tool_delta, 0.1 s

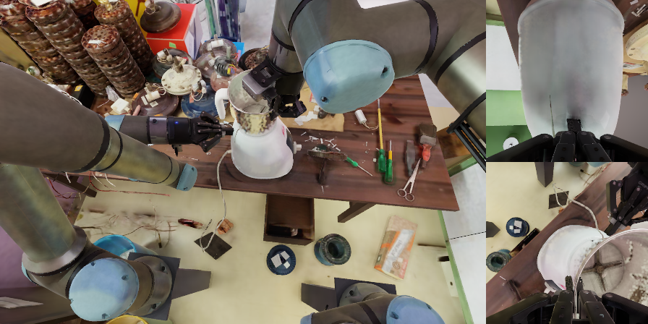R 48 433 334, -9 99 10, -63 -13 76, 4. L -69 560 371, 96 25 13, -13 0 99, 0. Camera 756, -5 90 43, 100 6 0

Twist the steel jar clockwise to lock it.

R507499501500498511496 L500500500500500500499
